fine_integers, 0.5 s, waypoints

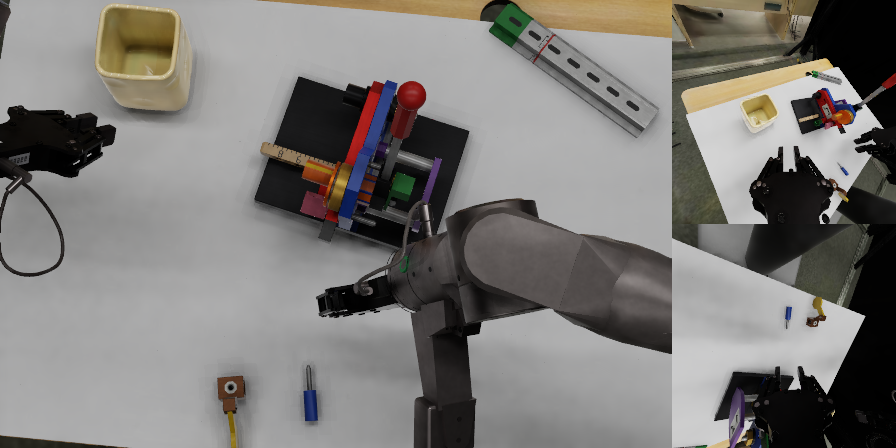R 276 -4 108, -4 41 -91, -24 88 41, 31. L 403 242 172, 45 -55 -70, -46 -82 34, 18. Camera 149 -7 1087, 20 2 -98, 10 -99 0
27568,-362,10774,-3812,30379,6618,3119,40306,24163,17165,24711,-4744,8067,1811

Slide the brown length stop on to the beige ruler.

25208,1374,10192,1682,31357,8532,3198,40286,24092,17167,24725,-4728,8073,1936
